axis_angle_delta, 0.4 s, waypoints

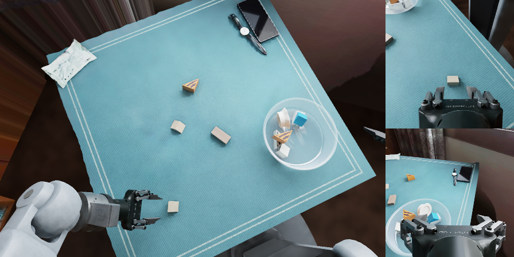R 299 -325 184, 78 24 -58, 27 -96 -4, 102. L 311 266 54, -27 -50 -82, -88 47 1, 49. Camera 328 161 764, 21 -10 -97, -41 -91 1

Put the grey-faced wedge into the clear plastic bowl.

left position: -0.8 -2.7 -3.6; rotation: -0.20 -0.98 -0.08 0.6; gripper: 4.9
